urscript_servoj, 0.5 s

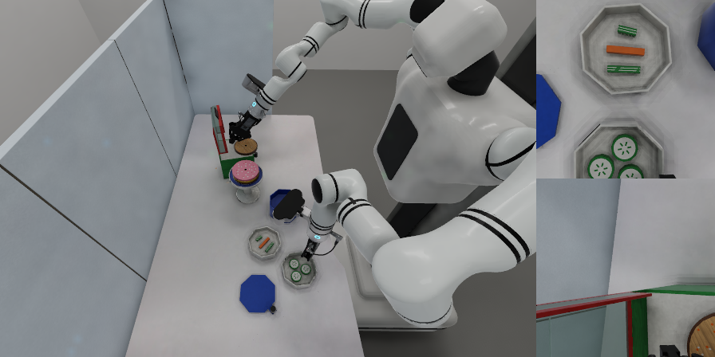R joints 49 69 -152 -85 39 34 153, 513 -230 141, 63 14 -76, -75 -17 -64, 0. L joints -51 -89 150 96 119 73 -219, 252 152 45, 0 0 -100, -58 -81 0, 0. Camera 375 431 730, 0 -64 -77, -100 -1 0
servoj([0.8559, 1.2096, -2.6513, -1.4904, 0.6803, 0.5851, 2.6627]) # right
rq_move(255) # right
servoj([-0.8844, -1.5555, 2.6169, 1.6783, 2.0706, 1.2775, -3.8215]) # left
rq_move(255) # left

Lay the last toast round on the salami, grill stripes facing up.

servoj([0.2422, 1.3393, -2.4025, -1.7957, -0.2074, 0.5691, 2.8983]) # right
rq_move(152) # right
